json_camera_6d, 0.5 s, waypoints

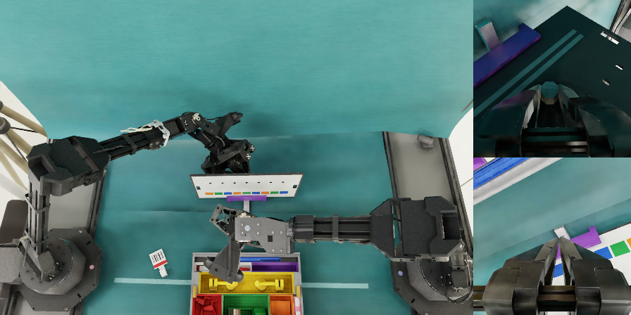R 14 168 960, 1 14 99, -91 -42 7, 0. L 24 58 991, 64 68 35, 68 -30 -67, 17. Camera 1031, -2 -42 -91
{"right": {"position": [0.014, 0.168, 0.960], "rotation": [-0.422, 0.899, -0.120, -0.906, -0.416, 0.072], "gripper": 0.000}, "left": {"position": [0.024, 0.058, 0.991], "rotation": [0.353, -0.667, 0.656, 0.682, -0.296, -0.669], "gripper": 0.017}}

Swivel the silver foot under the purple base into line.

{"right": {"position": [0.000, 0.141, 0.984], "rotation": [-0.049, 0.996, -0.069, -0.999, -0.049, 0.011], "gripper": 0.000}, "left": {"position": [0.019, 0.054, 0.997], "rotation": [0.337, -0.670, 0.662, 0.694, -0.298, -0.655], "gripper": 0.000}}
